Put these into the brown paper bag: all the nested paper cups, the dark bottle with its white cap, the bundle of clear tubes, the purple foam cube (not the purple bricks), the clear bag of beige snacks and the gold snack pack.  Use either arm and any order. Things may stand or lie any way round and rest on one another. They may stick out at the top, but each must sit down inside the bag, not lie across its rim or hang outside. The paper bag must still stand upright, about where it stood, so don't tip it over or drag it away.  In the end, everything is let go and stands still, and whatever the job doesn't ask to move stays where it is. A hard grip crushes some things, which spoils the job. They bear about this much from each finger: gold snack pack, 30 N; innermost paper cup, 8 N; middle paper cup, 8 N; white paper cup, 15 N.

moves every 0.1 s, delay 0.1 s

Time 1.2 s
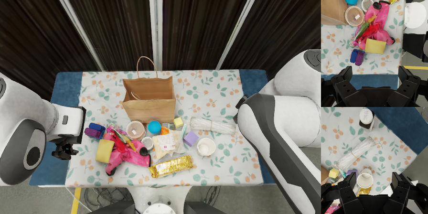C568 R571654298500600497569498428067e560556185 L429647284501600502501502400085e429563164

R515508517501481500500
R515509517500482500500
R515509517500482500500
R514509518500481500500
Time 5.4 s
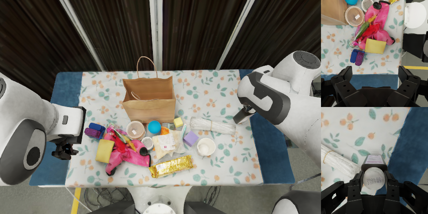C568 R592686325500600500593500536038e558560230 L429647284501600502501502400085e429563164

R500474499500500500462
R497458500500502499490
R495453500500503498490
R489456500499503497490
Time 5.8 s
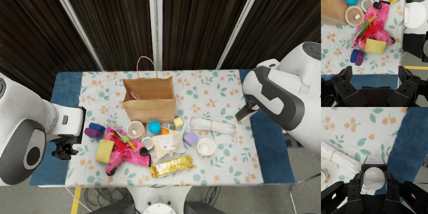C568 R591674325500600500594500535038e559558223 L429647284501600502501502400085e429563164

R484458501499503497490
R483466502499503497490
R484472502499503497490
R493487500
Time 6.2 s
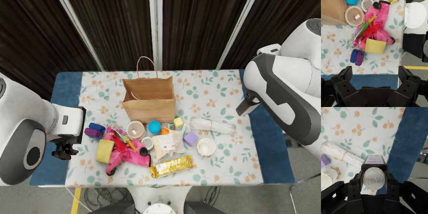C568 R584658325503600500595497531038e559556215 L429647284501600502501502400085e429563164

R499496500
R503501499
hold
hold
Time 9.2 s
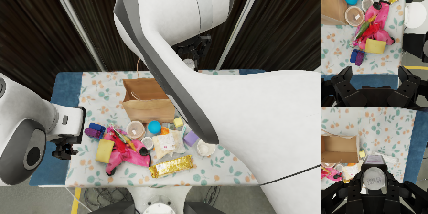C568 R516617332519598494598481509038e544559224 L429647284501600502501502400085e429563164

R476493504500503498490
R462492503499503498490
R473495503499502498490
R479497505499502499490
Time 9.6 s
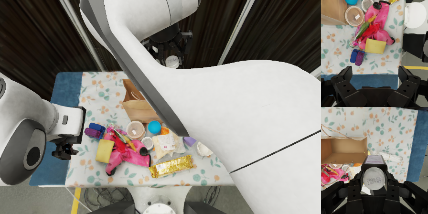C568 R504614333521597494598479506038e539561229 L429647284501600502501502400085e429563164

R476498504499503499490
R462499504499503498490
R474500502
R487508502
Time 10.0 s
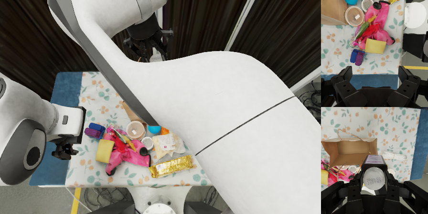C568 R492614335523597492597477502038e533565236 L429647284501600502501502400085e429563164

R491516501
R491530500
R496536498
R505533497
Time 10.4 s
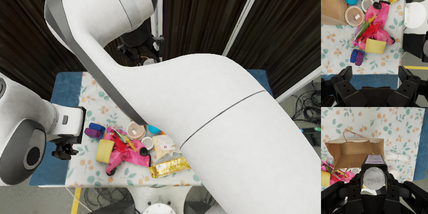C568 R489622335524597492597476502038e531567237 L429647284501600502501502400085e429563164

R505531496
R502533496
R502537497
R502525498
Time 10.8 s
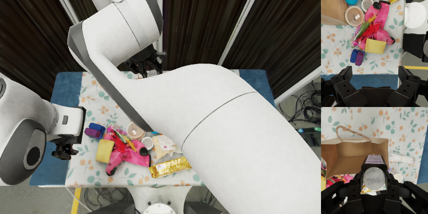C568 R490636334524597492597476502038e533565235 L429647284501600502501502400085e429563164

R503522497
R503526497
R503538496
R502528498
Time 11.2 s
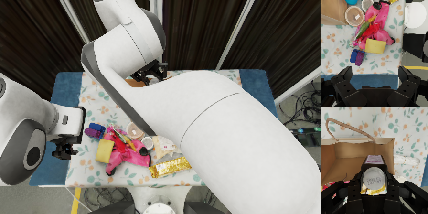C568 R491648333524597492597476502038e534565235 L429647284501600502501502400085e429563164

R502523498
R502526498
R504538497
R502528498
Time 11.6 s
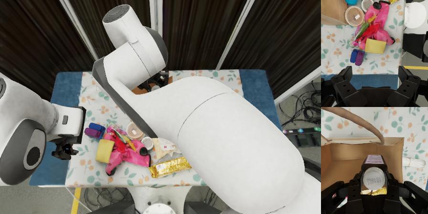C568 R492660332524597492597477502038e533566236 L429647284501600502501502400085e429563164

R502523498
R502525497
R504537497
R502525499
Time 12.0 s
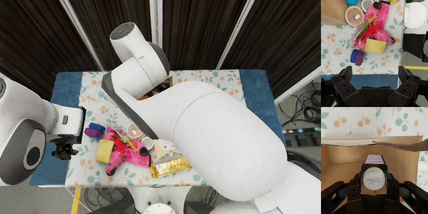C568 R493672331524597492597476502038e533567237 L429647284501600502501502400085e429563164

R501515500
R501514498
R502521497
R502521499
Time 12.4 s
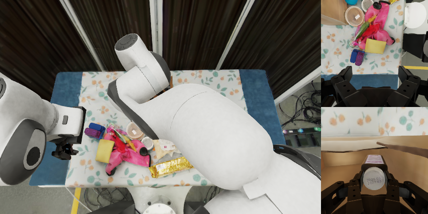C568 R494680330524597492597477502038e532568240 L429647284501600502501502400085e429563164

R500508500500500500514
R500502500500500500512
R500501499500500500512
R501501499500500500507
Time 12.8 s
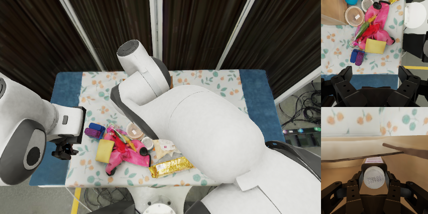C568 R494684330524597492597476502047e531569241 L429647284501600502501502400085e429563164

R499487500
R498473502
R497458502
R497456502
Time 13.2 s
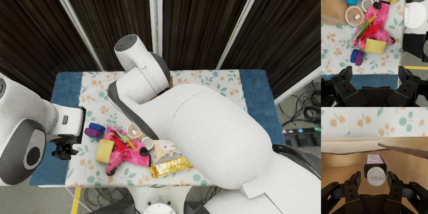C568 R494676331524597493597476502050e532568239 L429647284501600502501502400085e429563164

R496458501
R496457502
R497462501
R497467501
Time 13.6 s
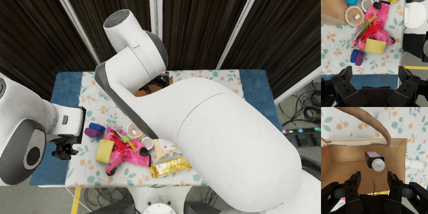C568 R492658332524597493597476502050e534565236 L429647284501600502501502400085e429563164

R498485500
R499497500
R500504499
R500503500
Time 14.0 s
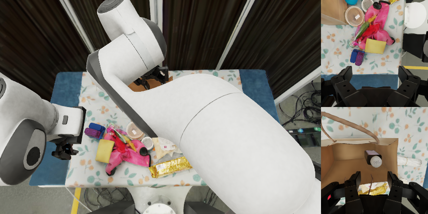C568 R492651333524597492597476502050e534565235 L429647284501600502501502400085e429563164

hold
hold
hold
hold
R503498495501496503535
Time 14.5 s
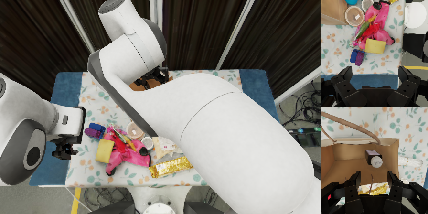C568 R492652333524597492597476502050e534565234 L429647284501600502501502400085e429563164

R506497490502492505535
R512496483503488508533
R513497481504485509524
R514499481504484510516
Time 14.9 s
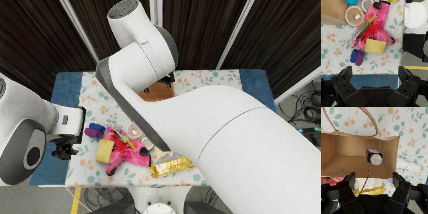C568 R494650328516599497598484515073e539560227 L429647284501600502501502400085e429563164

R514501480504484510508
R514503481504484510500
R515505482504484510500
R515507482504484510500
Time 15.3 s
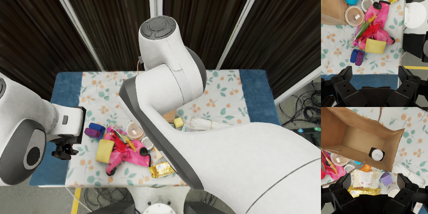C568 R500650321502600505592496538085e548556212 L429647284501600502501502400085e429563164

R514508483504484511500
R513511484504484511500
R513512485504484510500
R511514486504484510500
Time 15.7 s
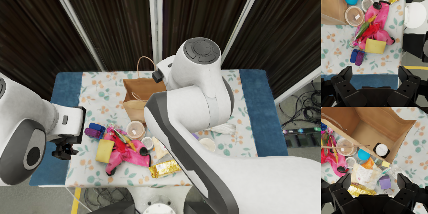C568 R506653314485599509580507560085e554554202 L429647284501600502501502400085e429563164

R510515486504484510500
R510516488504484511500
R510517489504484511500
R508518490504484511500
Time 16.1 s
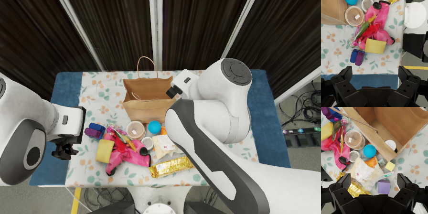C568 R511660308469595508562513578085e559555198 L429647284501600502501502400085e429563164

R507519490504484510500
R506520491504484510500
R506521493504484510500
R504522494504484511500
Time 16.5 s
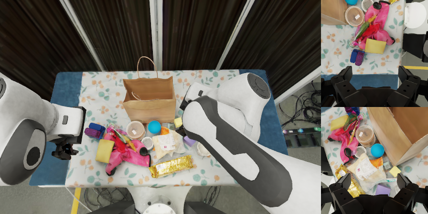C568 R515668304454589504539516591085e563555200 L429647284501600502501502400085e429563164

R503522494504484511500
R502522494504484510500
R502523495504484510500
R499522497504484510500
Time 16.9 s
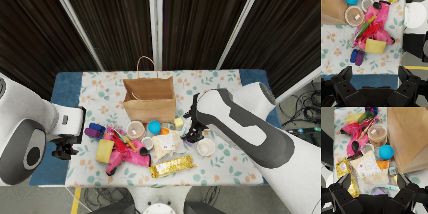C568 R516677300441581496513514598085e561555208 L429647284501600502501502400085e429563164

R499521496501486505500
R499516498501491505500
R498504502502496504500e554509509
R499511498503492510500e590521519
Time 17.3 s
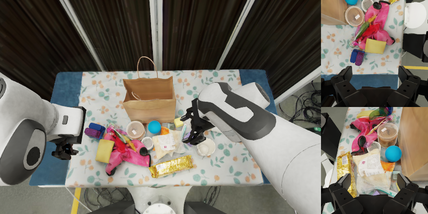C568 R516682300438577489497512599085e559557217 L429647284501600502501502400085e429563164

R499527491502486512500e607536532
R496533490500486510500e596539537
R493541487499484510500e587545544
R493542488499485509500e571547542
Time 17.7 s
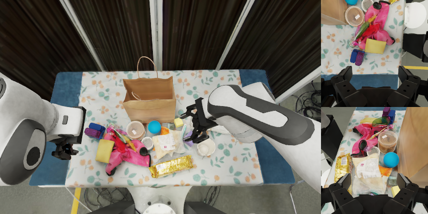C568 R516682299432572487486505599085e580562219 L429647284501600502501502400085e429563164

R495532493500488507500e551540532
R500515501501492504500
R503501503501496500500
R498504499500496500500e515514504
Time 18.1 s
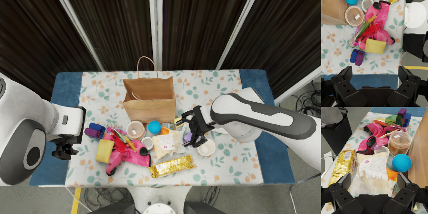C568 R514693297428565476471503596085e600576230 L429647284501600502501502400085e429563164

R498508498501496501500e523522505
R498509500501496503500
R501508500501495503500
R499505500501495501500e514517505
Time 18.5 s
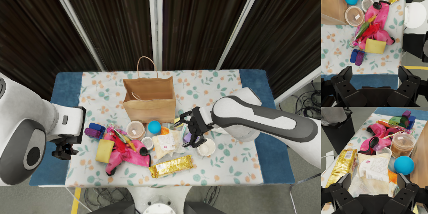C568 R513695296427563473465500594085e606582232 L429647284501600502501502400085e429563164

R498503501e513515502
R501502501
R503502500
R500501500
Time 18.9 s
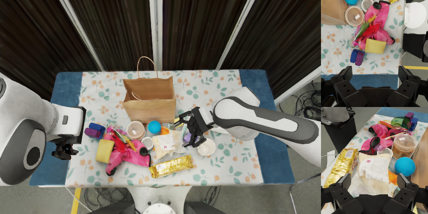C568 R513696296427562471463499593085e610587233 L429647284501600502501502400085e429563164

hold
hold
hold
hold
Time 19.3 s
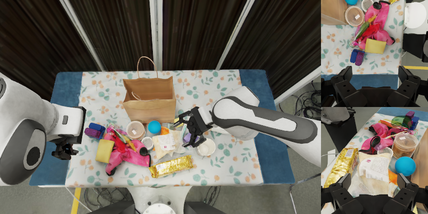C568 R513696296428563471463500593085e609586233 L429647284501600502501502400085e429563164

hold
R496509498
R492517496
R488524495e514527512
R488523497e519533511
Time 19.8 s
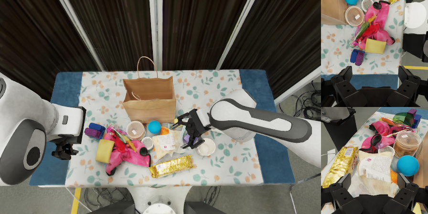C568 R511700295428563471462500593085e609588235 L429647284501600502501502400085e429563164

R491521498
R494520497
R495511499e503512506
R496504501e505510502
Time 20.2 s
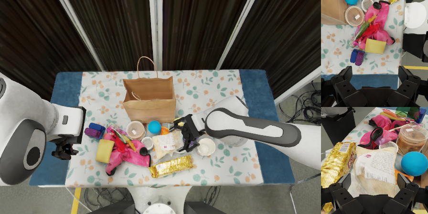C568 R507708293428563471462500593085e614598239 L429647284501600502501502400085e429563164

R501501502500501500460
R501501500500501500460
R499501499500500500460e507509498
R499501499500500500460e507510498
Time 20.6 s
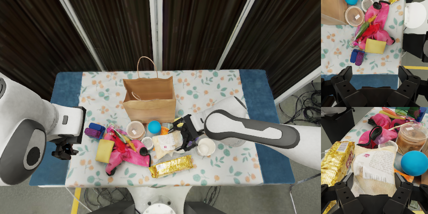C568 R507709293428563471463500593071e615600240 L429647284501600502501502400085e429563164

R500501500500500500460
R501501500500500500460
R500485500500500499460
R500469500
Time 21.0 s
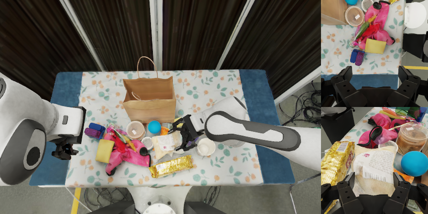C568 R507709294428563471463500593068e616601238 L429647284501600502501502400085e429563164

R500450499499501500490e509488471
R502444499498503499490e510488466
R501450500495509497490
R501459500493514493490
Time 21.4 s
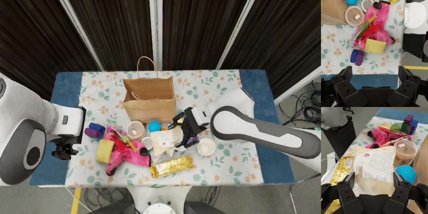C568 R507690294428563473467503594068e617595229 L429647284501600502501502400085e429563164

R497464500492515492490
R497462502493516492490
R499462503493516493490
R501463502492516492490
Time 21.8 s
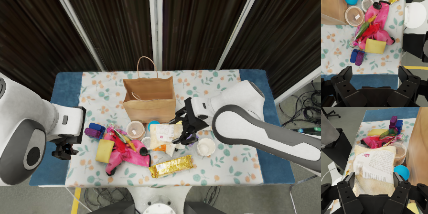C568 R506674295430569481490517598068e613584219 L429647284501600502501502400085e429563164

R499463502492516492490
R498462504492516492490e487483478
R498462505492516492490e487485480
R499462506492515492490
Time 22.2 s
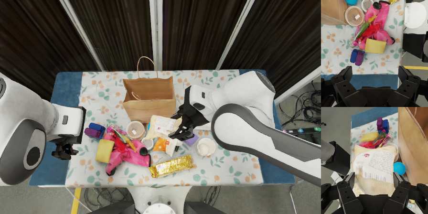C568 R505659297435575488516528595068e607575209 L429647284501600502501502400085e429563164

R498463508492515492490
R496463509492516492490
R496464511492516492490
R496464511492515492490
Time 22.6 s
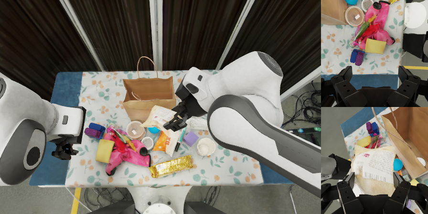C568 R503645300443582493541536584068e599569204 L429647284501600502501502400085e429563164

R494465513492515492490
R493466515492516492490
R494471514494514493490
R495476512495511494490
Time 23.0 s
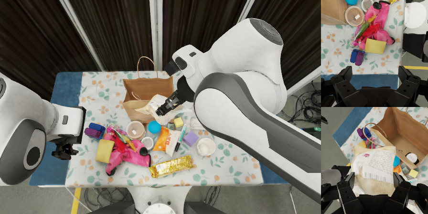C568 R499631305451587495563538568068e589563204 L429647284501600502501502400085e429563164

R500488506497506497490
R502495502
R503499500
R502498500
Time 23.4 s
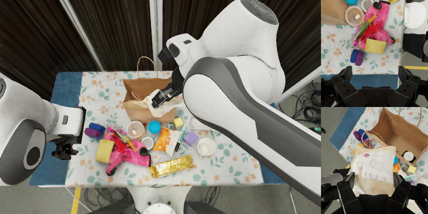C568 R498627308455589495569538561068e584560205 L429647284501600502501502400085e429563164

R502498501
R502498501
R502499500
hold
hold
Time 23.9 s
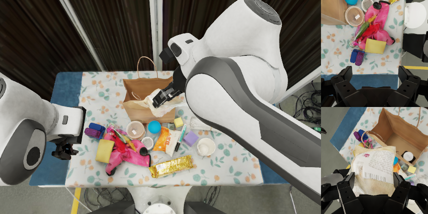C568 R499627308455589496569538561068e584560205 L429647284501600502501502400085e429563164

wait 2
R497493505498504498490
R494486510496508496490
R489479518494511493490
R485478522492513493490
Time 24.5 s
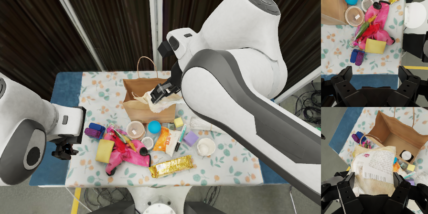C568 R497623310458590496575537554068e579559207 L429647284501600502501502400085e429563164

R483481526491514493490
R483485527491515493490
R483495529492515492490
R481503529492514492490
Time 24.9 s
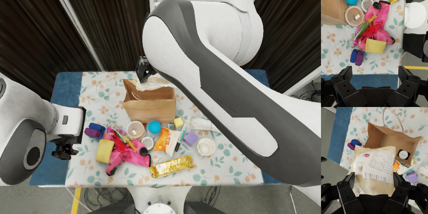C568 R491617321467594494589534531068e560556214 L429647284501600502501502400085e429563164

R484515524492514493490
R487522520492514493490
R494529511493512494490
R497531508495509496490
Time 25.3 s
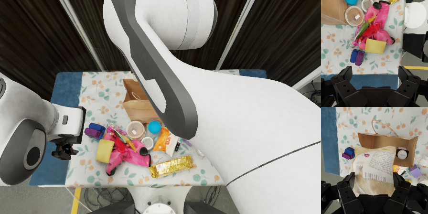C568 R485625330476596489596525509068e538559222 L429647284501600502501502400085e429563164

R497521503497505498490
R496522502
R495527500
R494534500e497502503
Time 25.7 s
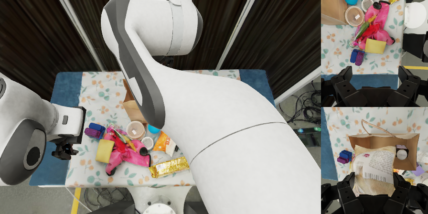C568 R484635331478597487598522501068e531561225 L429647284501600502501502400085e429563164

R494534501
R495531502
R495534501
R495523501
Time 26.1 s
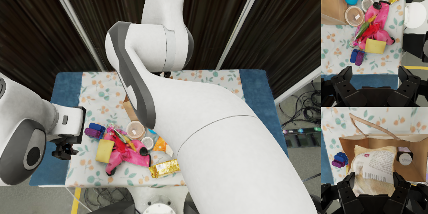C568 R482649331478597487598522501068e529563226 L429647284501600502501502400085e429563164

R495521501
R495524501
R495538501
R495527501
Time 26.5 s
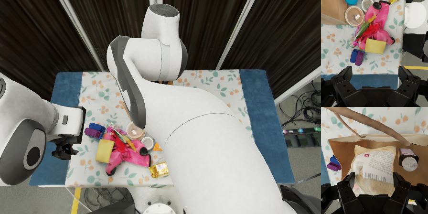C568 R481661331478597487598522501068e525565228 L429647284501600502501502400085e429563164

R495520501
R495522501
R495537501
R495527501e493507508
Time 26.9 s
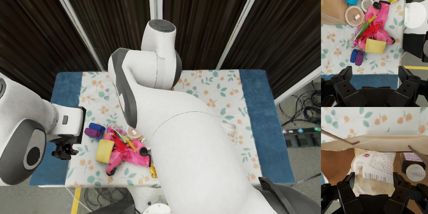C568 R479672331478597487598522501068e521568230 L429647284501600502501502400085e429563164

R494521501e496505507
R496522501
R497533500
R494532501
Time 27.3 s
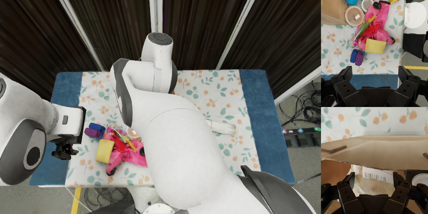C568 R478683331478597487598522501068e518571233 L429647284501600502501502400085e429563164

R494521501
R497514502
R498514502
R497509501501500500514
